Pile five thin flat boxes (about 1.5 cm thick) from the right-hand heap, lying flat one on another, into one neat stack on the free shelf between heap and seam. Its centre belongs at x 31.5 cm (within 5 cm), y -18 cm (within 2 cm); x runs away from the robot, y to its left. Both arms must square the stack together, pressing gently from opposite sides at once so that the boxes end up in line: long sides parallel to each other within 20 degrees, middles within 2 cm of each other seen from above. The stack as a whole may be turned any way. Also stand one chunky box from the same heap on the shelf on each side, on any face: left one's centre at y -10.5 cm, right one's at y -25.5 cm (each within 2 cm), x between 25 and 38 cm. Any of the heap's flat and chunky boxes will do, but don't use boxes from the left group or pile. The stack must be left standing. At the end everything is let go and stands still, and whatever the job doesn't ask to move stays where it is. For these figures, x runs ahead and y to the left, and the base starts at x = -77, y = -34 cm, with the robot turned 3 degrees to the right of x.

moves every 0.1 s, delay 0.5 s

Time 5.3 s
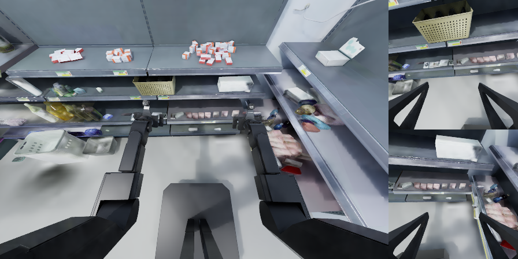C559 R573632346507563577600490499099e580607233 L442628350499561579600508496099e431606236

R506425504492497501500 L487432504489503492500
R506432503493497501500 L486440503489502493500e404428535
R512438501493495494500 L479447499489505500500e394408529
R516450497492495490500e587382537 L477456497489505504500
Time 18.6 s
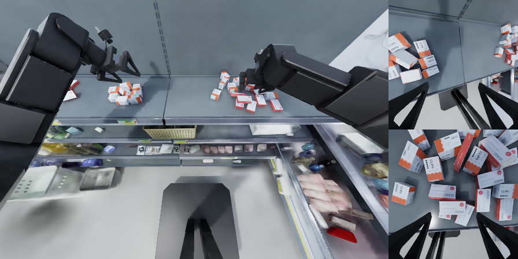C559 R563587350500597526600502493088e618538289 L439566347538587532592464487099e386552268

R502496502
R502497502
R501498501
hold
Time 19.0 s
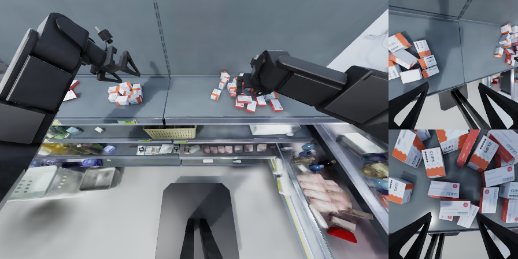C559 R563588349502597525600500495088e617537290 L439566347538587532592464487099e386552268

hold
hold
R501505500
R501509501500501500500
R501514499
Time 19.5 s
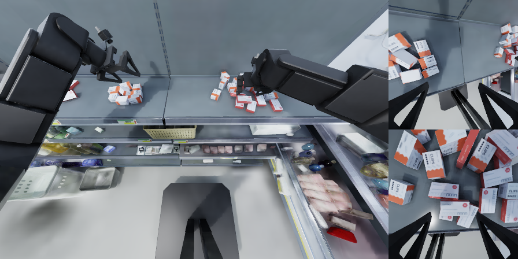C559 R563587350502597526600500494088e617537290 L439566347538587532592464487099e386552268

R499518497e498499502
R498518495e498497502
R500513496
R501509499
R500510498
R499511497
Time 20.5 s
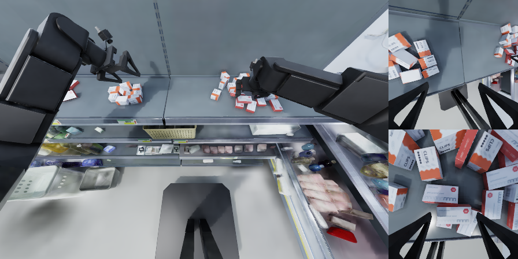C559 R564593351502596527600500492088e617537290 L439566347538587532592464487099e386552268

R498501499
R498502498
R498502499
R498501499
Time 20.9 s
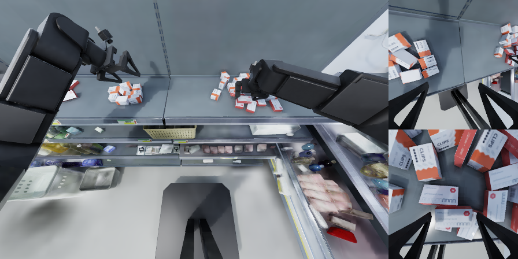C559 R564596350501597526600501492088e617538290 L439566347538587532592464487099e386552268

hold
hold
hold
R500500500500500500495
R500500499500500500495
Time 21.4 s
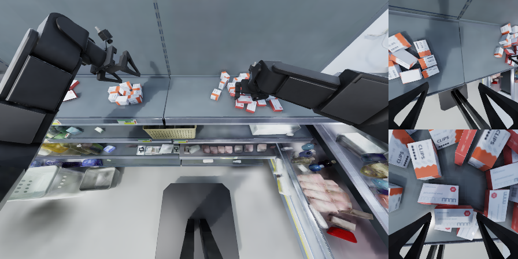C559 R564596350502597526600500492088e617537290 L439566347538587532592464487099e386552268

R500500499500500500491
R500500500499500501491
R500500500499500500491
R500499500500501500491
R500488500500500500491
R499478500500500501491
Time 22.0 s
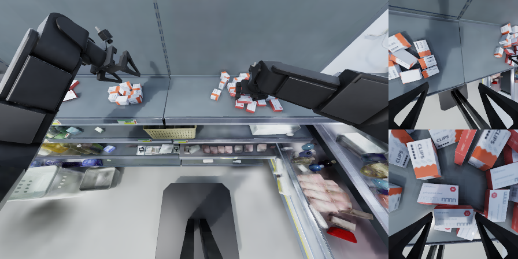C559 R564596350502597526600500492081e617537290 L439566347538587532592464487099e386552268

R491467505501495501491
R482464505501489500491e497469509
R470475507502480500495e492473512
R461487508502472500495
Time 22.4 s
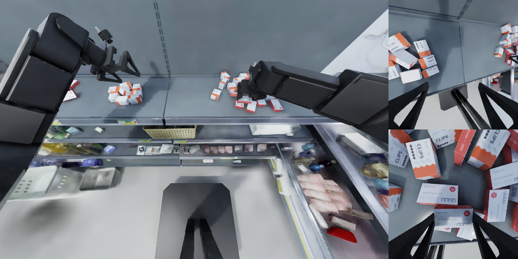C559 R564596350502597524600500492066e617535291 L439566347538587532592464487099e386552268

R454501505499470500495
R455507507499471500506
R458505510499472500500
R460503513500473500500
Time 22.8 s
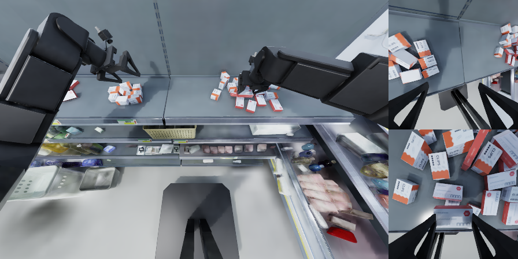C559 R559583353498596527600500507063e615529294 L439566347538587532592464487099e386552268

R459503514500474500500
R460504513500474500500
R461504513500474500500
R464504514501475499500
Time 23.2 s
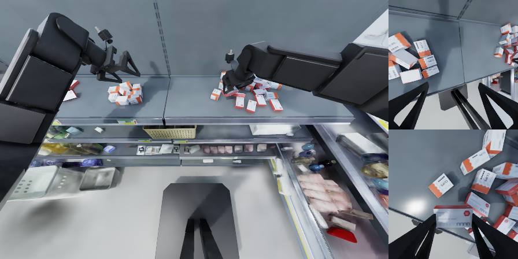C559 R539585353486597521585501552063e608527299 L439566347538587532592464487099e386552268

R465503515501477499500
R466503515501478499500
R468504515501479499500
R470506515501480499500
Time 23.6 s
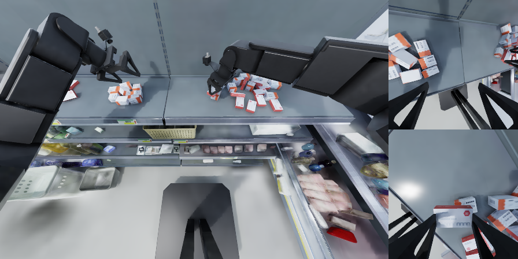C559 R522588356477596513555502584063e596526306 L439566347538587532592464487099e386552268

R474509514501483499500
R477512514500487499500
R488515511500494499500
R496518510
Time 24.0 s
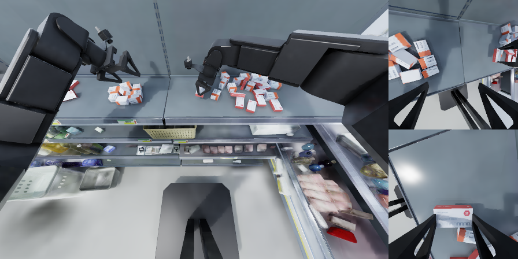C559 R507590358473596504519501598063e580525312 L439566347538587532592464487099e386552268

R502517504
R504517501
R500511498
R497504498
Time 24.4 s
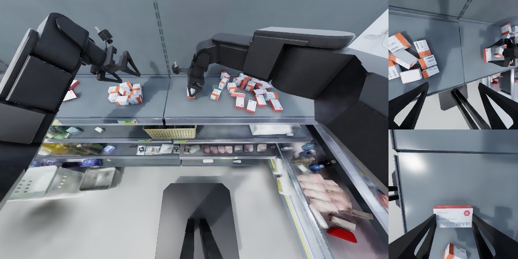C559 R495594361472596499497500600063e564525314 L439566347538587532592464487099e386552268

R497502498
R498502498
R498502498
R498502498
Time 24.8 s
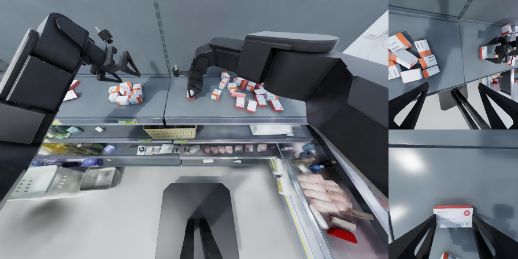C559 R497599363473596500499500600063e560526314 L439566347538587532592464487099e386552268

R498502498
R498502498
R499501499
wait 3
R500499501500501500523
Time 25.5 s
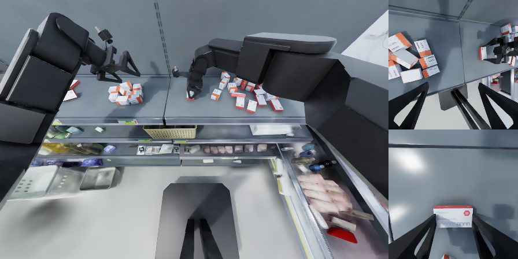C559 R496599362473596499498500600063e560527314 L439566347538587532592464487099e386552268

R500499500500501500523
R500499500500500500514
hold
hold
hold
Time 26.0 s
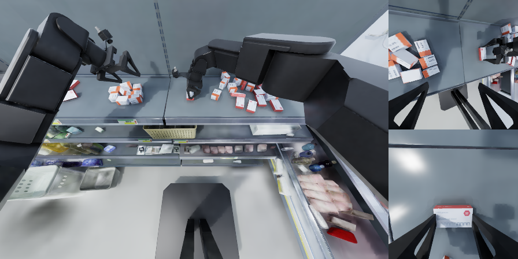C559 R496599362473596499498500600071e560527314 L439566347538587532592464487099e386552268

hold
R501487500
R502475499
R520469495501503501500
R543467494502507501500
R565478488501509501500
R567487482501509501500
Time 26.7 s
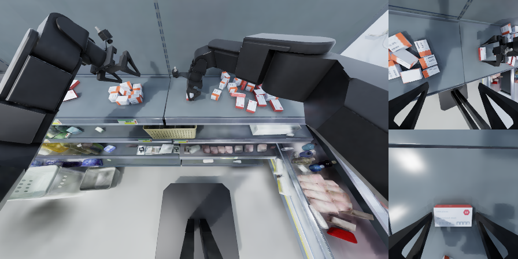C559 R497599362474597498499501600085e562526314 L439566347538587532592464487099e386552268

R564490477500507501500e574505473
R560490475500507501500e567506469
R559493476500509502500
R564494477500509501500
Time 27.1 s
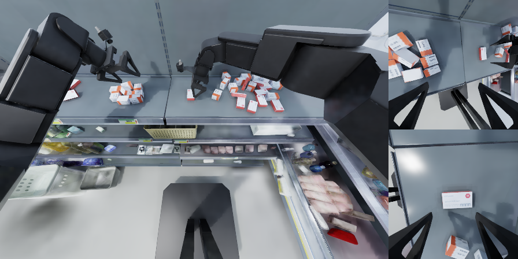C559 R511590360475597502509501600085e578523311 L439566347538587532592464487099e386552268

R562494479500509501500
R558494481500509500500
R549496483500508500500
R543497484500507501500
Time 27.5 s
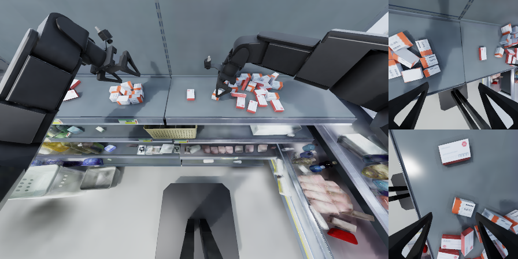C559 R536587353475597506523500597085e605523301 L439566347538587532592464487099e386552268

R535503486500505501500
R531508489500504501500
R518514493
R509517496
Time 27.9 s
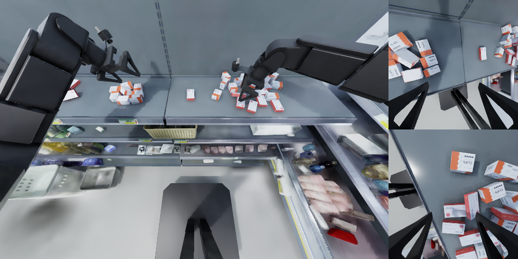C559 R560585347477597509535500594085e622521288 L439566347538587532592464487099e386552268

R503511498e501510498
R503504499e501507498
R503499502
R503498502
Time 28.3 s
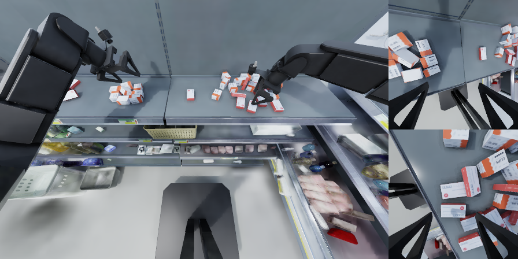C559 R571588343476596511540500592085e629522281 L439566347538587532592464487099e386552268

R503498502
R503498502
R503499501
R503500501
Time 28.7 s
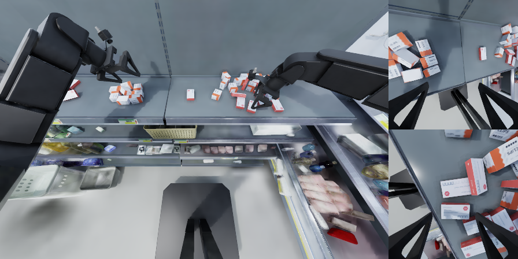C559 R571591342475596510540501592085e630524280 L439566347538587532592464487099e386552268

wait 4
R500508500500501500500
R501516500
R501520497
R501518498
R498514499
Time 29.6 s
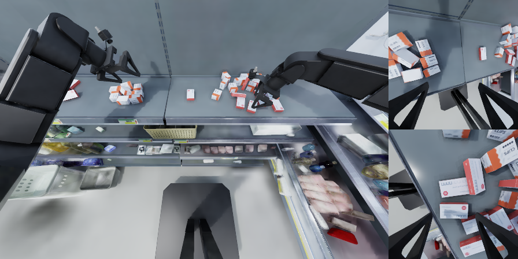C559 R572591342476596511540500592085e630524279 L439566347538587532592464487099e386552268

R497512500
R496507499
R497503499
R498502499
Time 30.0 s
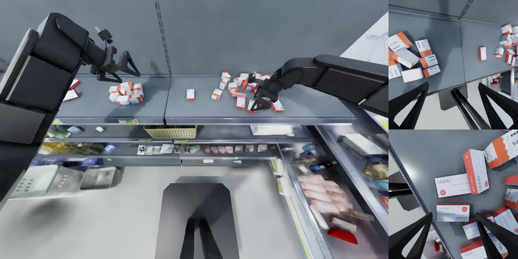C559 R573596342476596512541499591085e630526279 L439566347538587532592464487099e386552268

R497501499
R497501499
R498501499
R498501499
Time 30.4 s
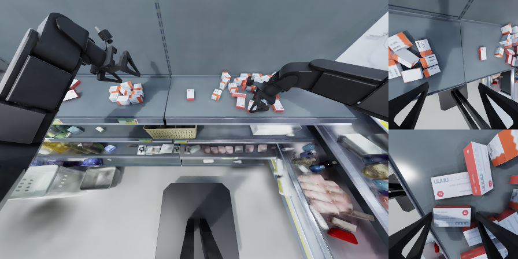C559 R573599343476596512542499591085e629528280 L439566347538587532592464487099e386552268

hold
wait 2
R499500500499501500495
R500500500499501500495
R499500500500500500491
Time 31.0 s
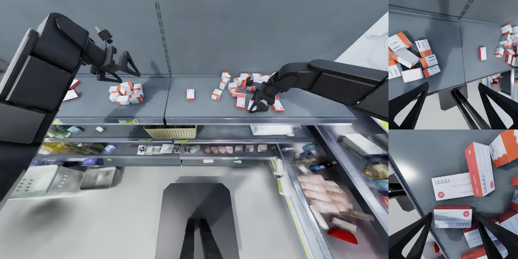C559 R572599342476596511541500591085e629528280 L439566347538587532592464487099e386552268

R501499500500500500491
R501499500500500500491
R501498500500500500491
R501489500500500500491
R500479501500500500491
R486471505501498500491
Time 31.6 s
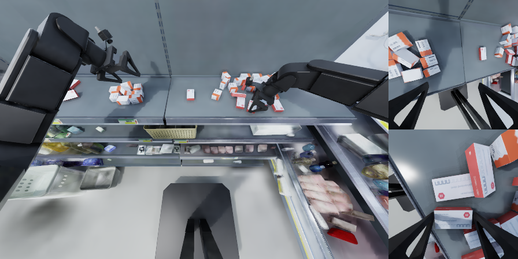C559 R572599343476596511542500591073e629528280 L439566347538587532592464487099e386552268

R472466511503495501491
R450473514503491501495
R434482516502488501495
R428486517501487502495
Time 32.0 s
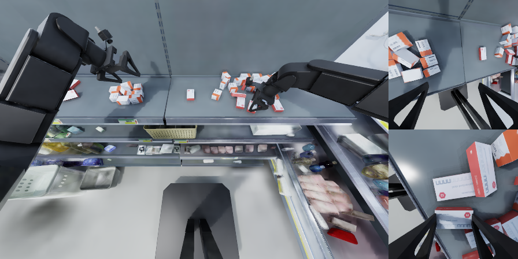C559 R572598342477597509542502591062e628527281 L439566347538587532592464487099e386552268

R434487520501489501506
R439488522501490500500
R438489521501490501500e448500532
R440489521501491501500e447498529
